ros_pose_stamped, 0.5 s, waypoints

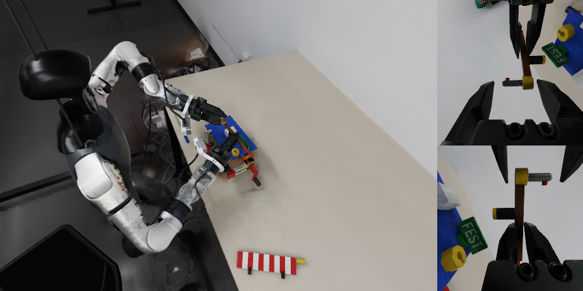R 377 -86 201, 84 44 31, -12 -41 91, 9. L 354 -34 237, 72 -66 -20, 14 42 -89, 54. Camera 117 -545 792, 26 58 -77, 92 -40 0
right_pose: {position: {x: 0.3772, y: -0.0859, z: 0.2007}, orientation: {x: 0.377, y: 0.449, z: 0.749, w: 0.309}}
right_gripper: {position: 0.0092}
left_pose: {position: {x: 0.3543, y: -0.0345, z: 0.2366}, orientation: {x: -0.157, y: 0.759, z: -0.513, w: 0.370}}
left_gripper: {position: 0.0542}

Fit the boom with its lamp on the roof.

right_pose: {position: {x: 0.3771, y: -0.0859, z: 0.2007}, orientation: {x: 0.377, y: 0.449, z: 0.749, w: 0.309}}
right_gripper: {position: 0.0000}
left_pose: {position: {x: 0.3411, y: -0.0222, z: 0.2394}, orientation: {x: -0.157, y: 0.759, z: -0.513, w: 0.370}}
left_gripper: {position: 0.0540}
